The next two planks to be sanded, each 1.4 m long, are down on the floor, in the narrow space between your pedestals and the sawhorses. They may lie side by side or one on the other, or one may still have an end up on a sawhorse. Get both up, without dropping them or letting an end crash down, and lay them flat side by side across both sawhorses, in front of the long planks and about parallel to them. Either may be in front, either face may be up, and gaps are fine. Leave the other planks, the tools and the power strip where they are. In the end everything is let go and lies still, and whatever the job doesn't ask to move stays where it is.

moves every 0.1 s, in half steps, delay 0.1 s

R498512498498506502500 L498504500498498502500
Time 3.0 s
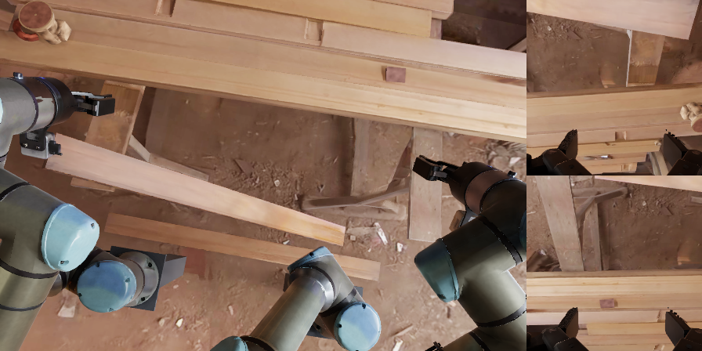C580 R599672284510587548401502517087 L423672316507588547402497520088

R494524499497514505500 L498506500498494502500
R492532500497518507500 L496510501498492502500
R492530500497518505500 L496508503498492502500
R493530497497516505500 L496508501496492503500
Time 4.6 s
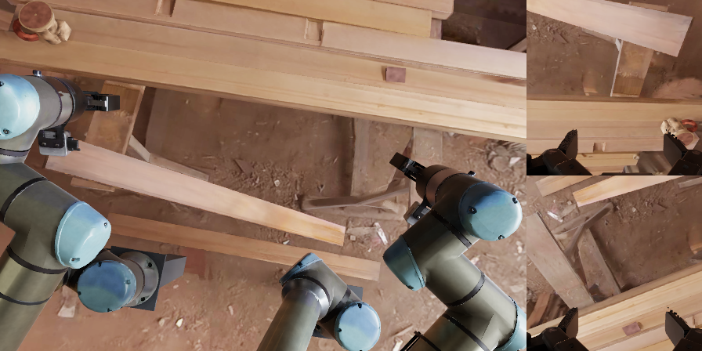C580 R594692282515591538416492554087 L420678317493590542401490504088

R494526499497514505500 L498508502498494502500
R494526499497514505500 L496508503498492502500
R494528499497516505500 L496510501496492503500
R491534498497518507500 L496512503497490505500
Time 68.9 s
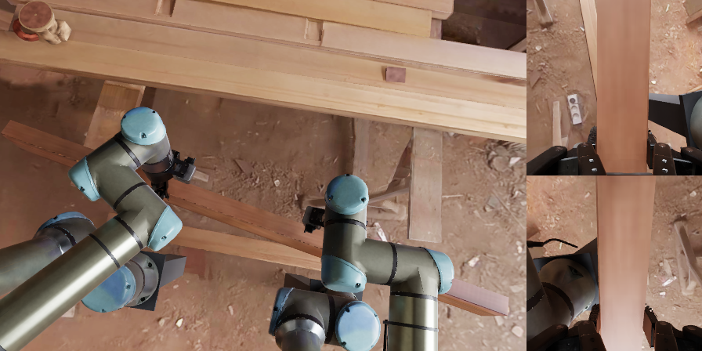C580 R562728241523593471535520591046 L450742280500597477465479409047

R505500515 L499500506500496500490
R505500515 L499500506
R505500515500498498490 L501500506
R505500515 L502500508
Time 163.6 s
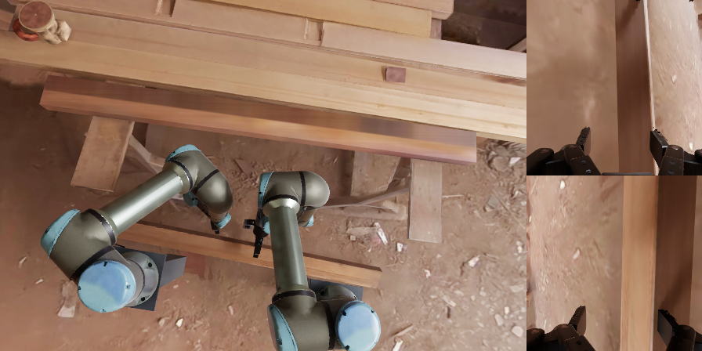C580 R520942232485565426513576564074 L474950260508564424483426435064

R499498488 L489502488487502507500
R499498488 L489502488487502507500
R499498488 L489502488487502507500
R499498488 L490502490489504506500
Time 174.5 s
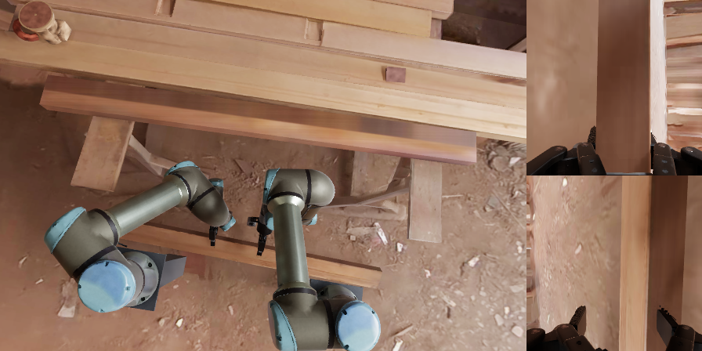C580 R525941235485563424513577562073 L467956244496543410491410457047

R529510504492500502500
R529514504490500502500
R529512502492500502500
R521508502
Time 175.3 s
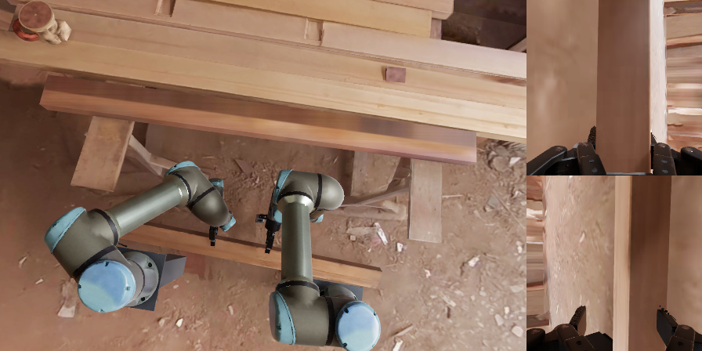C580 R535945236484556419511583555073 L467956244496543410491410457047

R521510504494500501500
R521508504494500501500
R523508501494500501500
R527510502492500502500
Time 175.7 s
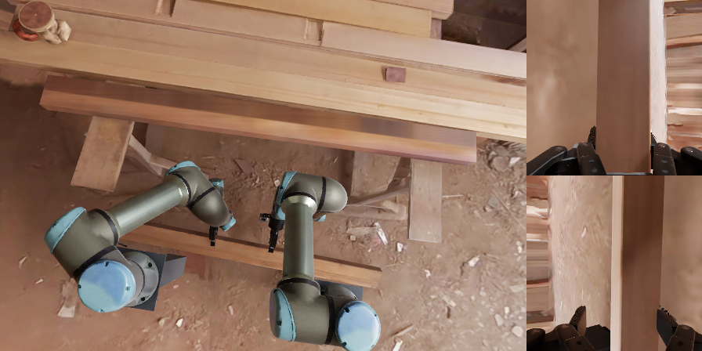C580 R540946237483552416510585551073 L467956244496543410491410457047

R523510501494500501500
R521508504494500501500
R515506503
R515506501496500501500
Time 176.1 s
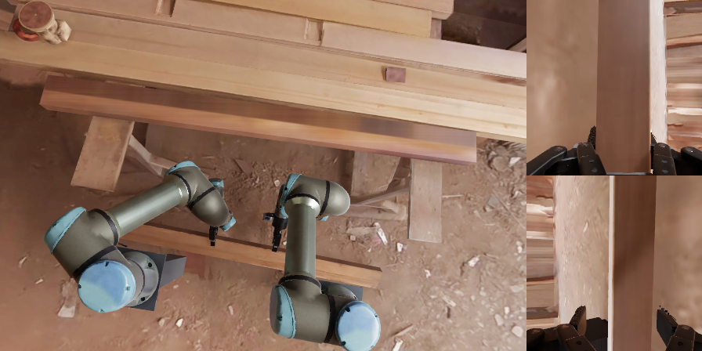C580 R543948237483549415510587548073 L467956244496543410491410457047

R512504499496500501500
R515506501494500501500
R513504501
R513506501496500501500
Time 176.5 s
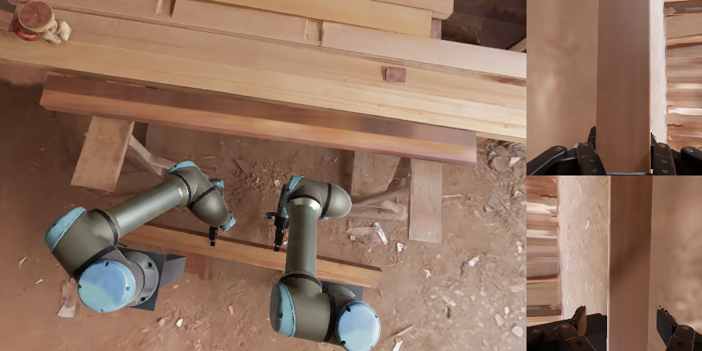C580 R546949237483546413509589545073 L467956244496543410491410457047

R511502502
R511504502496500501500
R508502500
R506502501
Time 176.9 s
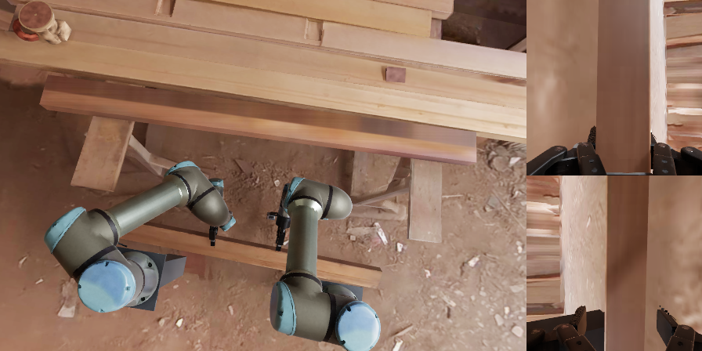C580 R548950237482545412509589544073 L467956244496543410491410457047

R506500499
R506502499
R506502499
R504502499
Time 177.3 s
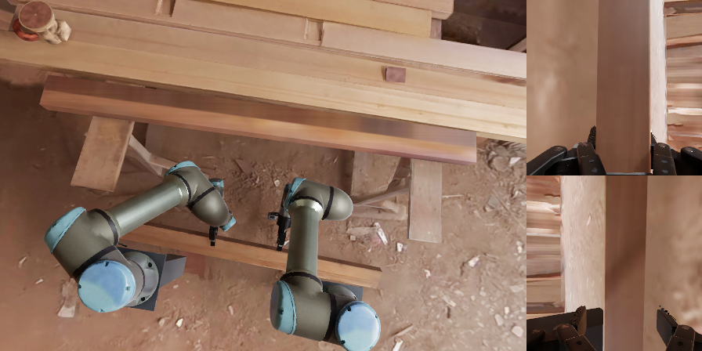C580 R549950237482544412509590544073 L467956244496543410491410457047

R506502501
R506502499
R506502499
R504502499
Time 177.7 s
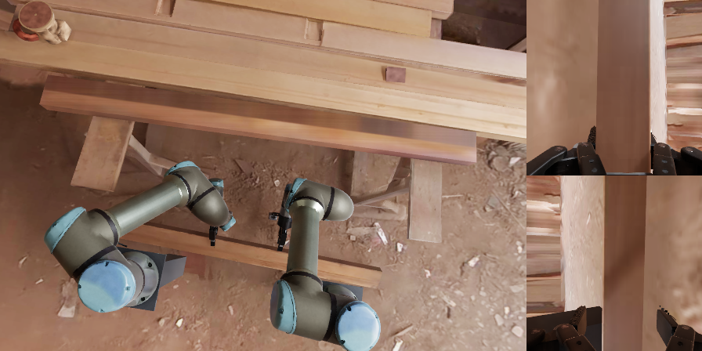C580 R550950236482545412509590544073 L467956244496543410491410457047

R506502499
R506500499
R506500499
R504500499
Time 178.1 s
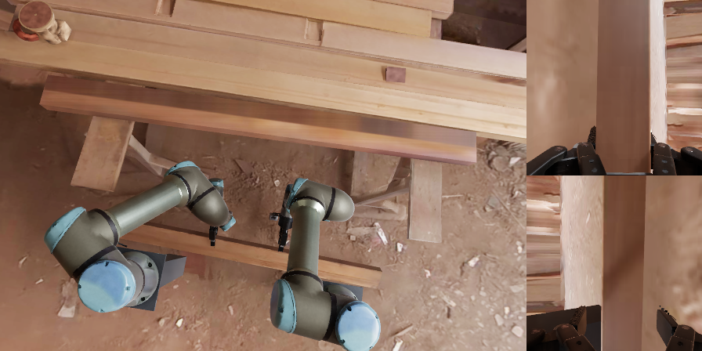C580 R551950236482544412509590544073 L467956244496543410491410457047

R504502501
R504502501
hold
hold
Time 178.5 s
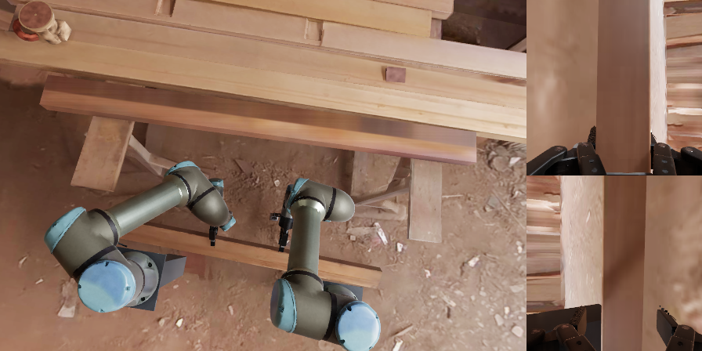C580 R551951236482545412509590544073 L467956244496543410491410457047

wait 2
R499504494498500500493
R497508486498500500493
R497510484500500500493
R497508486
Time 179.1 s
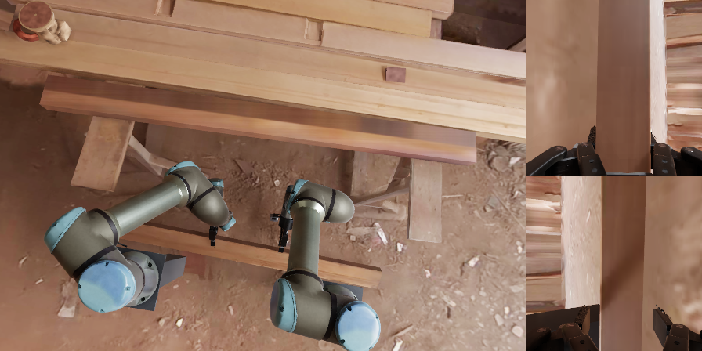C580 R551952234482544412509590543066 L467956244496543410491410457047

R495506487
R495506487
R497506486
R498504490
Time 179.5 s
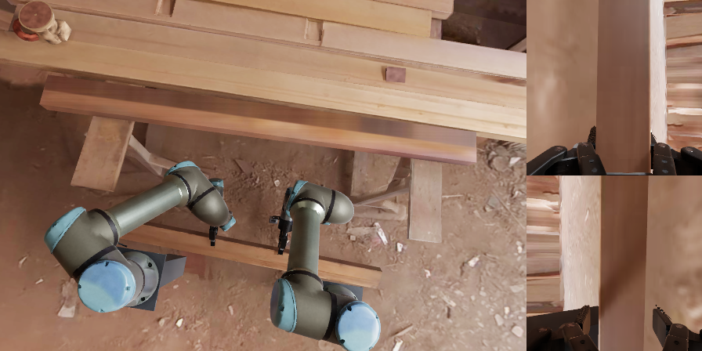C580 R550953232482544412509590543066 L467956244496543410491410457047

R498504492
R498504492
R498504492
R499504494
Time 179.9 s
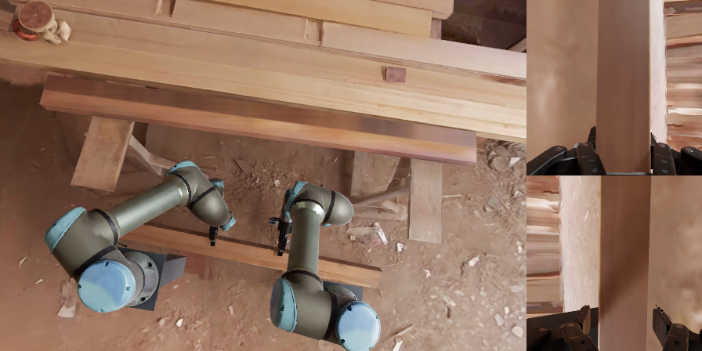C580 R550954230482544412509590543066 L467956244496543410491410457047

R499504494
R498504492
R499504494
R499502496
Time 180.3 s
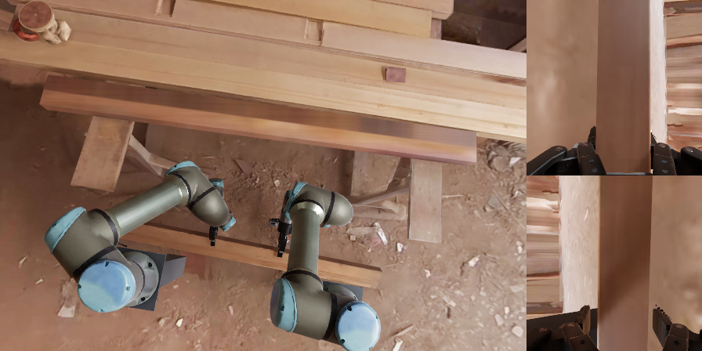C580 R550954229482544412509590543066 L467956244496543410491410457047

R499502496
R499502496
R499502496
R499502496
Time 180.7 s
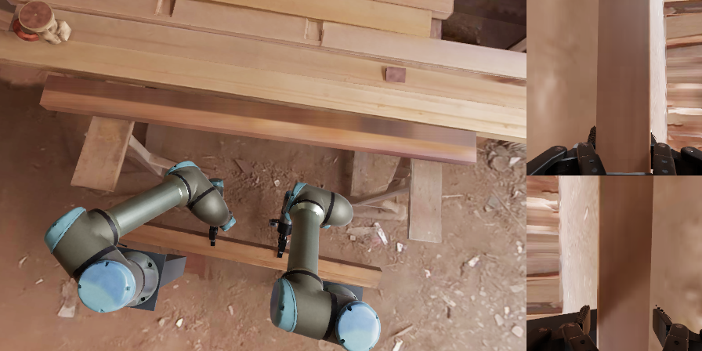C580 R550955229482544412509590543066 L467956244496543410491410457047

R499502494
R499504494
R499504494
R499502496
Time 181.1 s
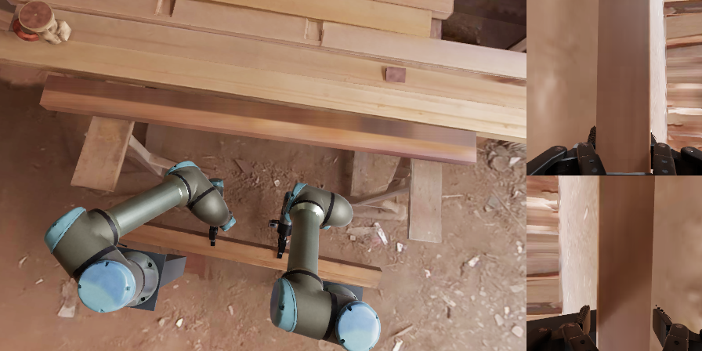C580 R549955228482544412509590543066 L467956244496543410491410457047

R499502496
R499502496
hold
hold
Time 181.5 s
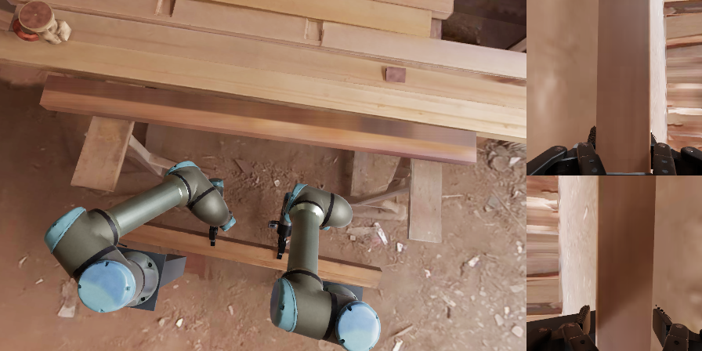C580 R549956227482544412509590543066 L467956244496543410491410457047

hold
hold
R500500500500500500460
R500500500500500500460
R500500500500500500460
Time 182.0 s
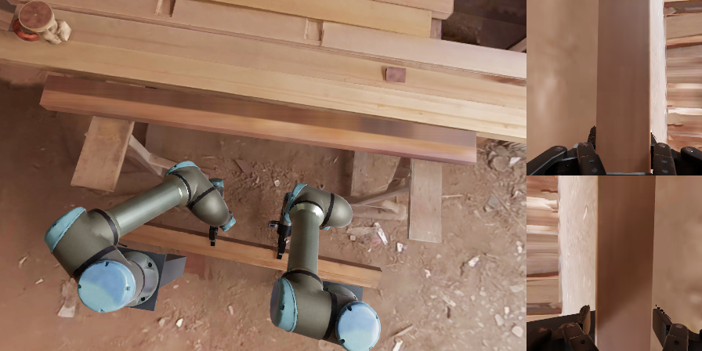C580 R549956227482544412509590544050 L467956244496543410491410457047

R500500500500500500460
R500500500500500500460
R500500500500500500460
R500500500500500500460
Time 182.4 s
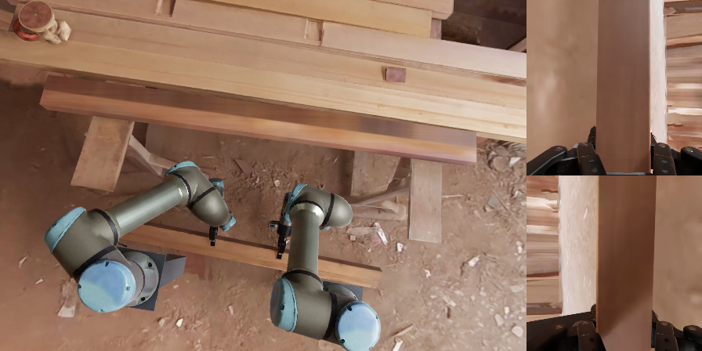C580 R549956227482544412509590543047 L467956244496543410491410457047

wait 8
R498494502504500499490 L498494502504500499490
R497488507506500499490 L495488505508500498490
R494480511512500498490 L494478509512500498490
R495476515514500497490 L494476511514498497490
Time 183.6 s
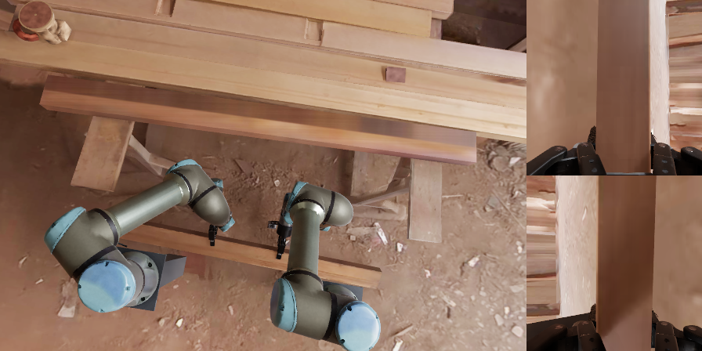C580 R549955227482547413509588546047 L466954244496546411491411455047

R495470515516500497490 L494472511514498497490
R495470515516500497490 L494472511516498497490
R495474513512498498490 L494476509514500497490
R495474513510498498490 L494474509512500498490
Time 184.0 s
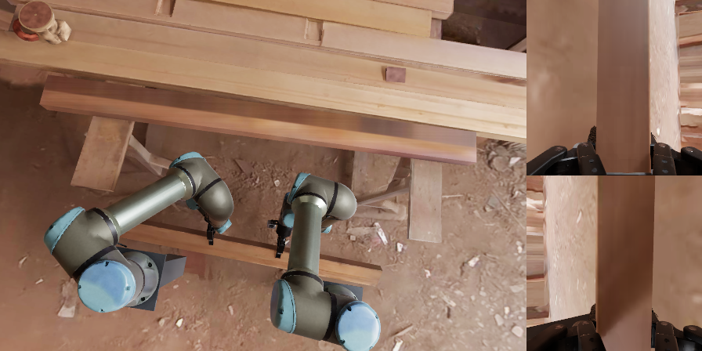C580 R547949229483556419511583555047 L465949246498555416489417446047

R497472513510498498490 L494474511510500498490
R495466513512500498490 L494468511512500498490
R495468513511500496490 L494470511512500498490
R496476509507500496490 L493478508508500500490
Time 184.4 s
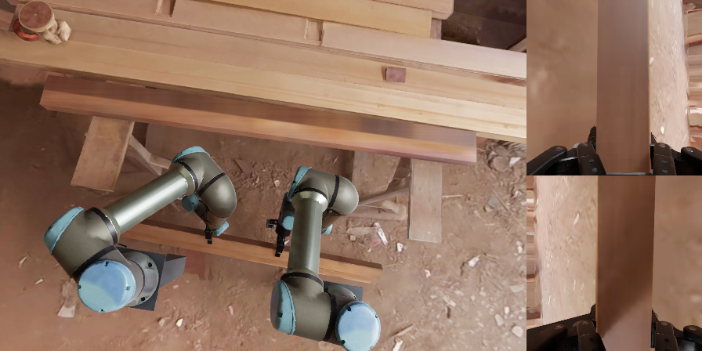C580 R546944231484562423512579561047 L464944248499561420488421440047

R498476511508498498490 L497478507508500498490
R498474511508498498490 L497474507510498498490
R498466511510498498490 L495466505512498498490
R498466511510500498490 L498468509512500498490
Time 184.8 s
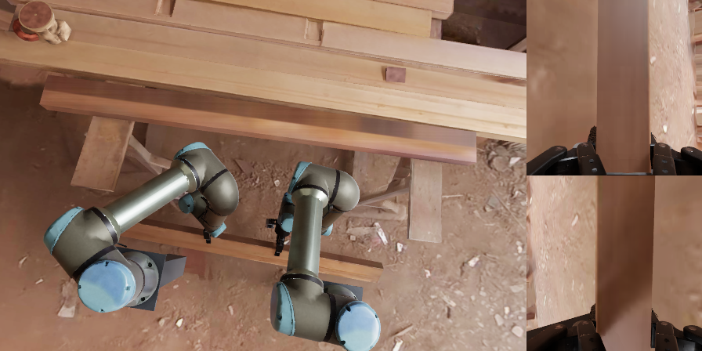C580 R545940233486566426512575565047 L463939249500565424487425435047

R500474508508500498490 L497476507508500498490
R499474506506500499490 L499478504506500499490
R499472506506498499490 L498474502506500499490
R499464506508498498490 L498468502508500500490
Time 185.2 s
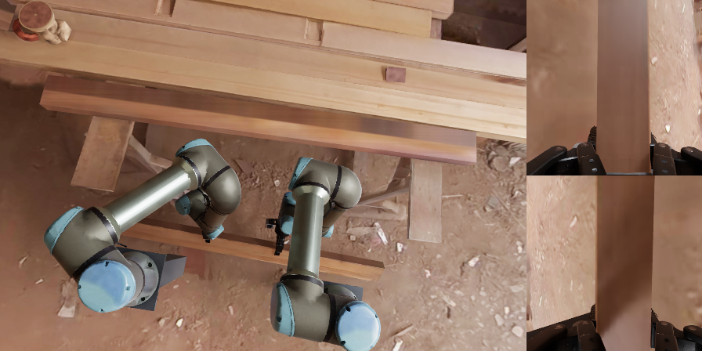C580 R545935234486570430513572569047 L463935250501569427487428432047

R499466506507498496490 L499468504508500498490
R501474506505500497490 L501476504506498499490
R501474504 L501474504
R503470505502500500490 L503472504504500499490
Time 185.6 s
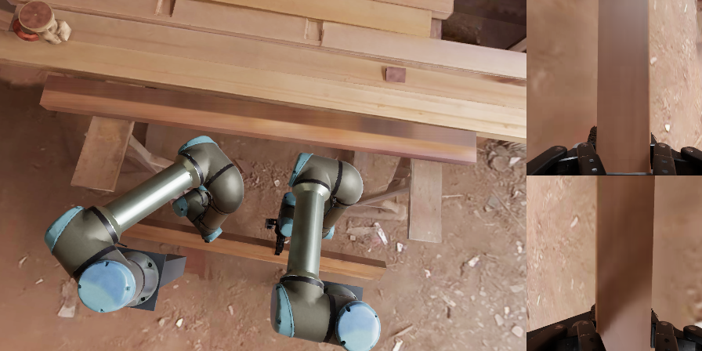C580 R545930234488573432514569571047 L462930250502571430487431429047

R501464506 L501466504
R503464505504500499490 L503468504
R501474506 L503474504
R503472504 L502474502502498500490
